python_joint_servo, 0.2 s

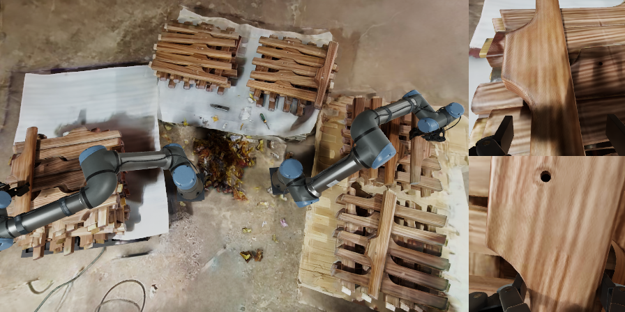R joints -159 -132 -60 -77 88 121, 145 -1050 199, -3 -3 -100, 18 98 -3, 64. L joints 23 -136 -37 -117 50 117, 1 1063 351, 69 2 -72, 3 -100 0, 87. Camera -421 54 1612, 36 -3 -93, -8 -100 0
right.servo_j([-2.775, -2.297, -1.054, -1.348, 1.533, 2.108])
right.gripper.move(0.064)
left.servo_j([0.401, -2.371, -0.637, -2.038, 0.865, 2.043])
left.gripper.move(0.087)

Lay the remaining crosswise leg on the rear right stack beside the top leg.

right.servo_j([-2.776, -2.318, -1.099, -1.284, 1.533, 2.106])
right.gripper.move(0.024)
left.servo_j([0.400, -2.373, -0.703, -1.976, 0.864, 2.043])
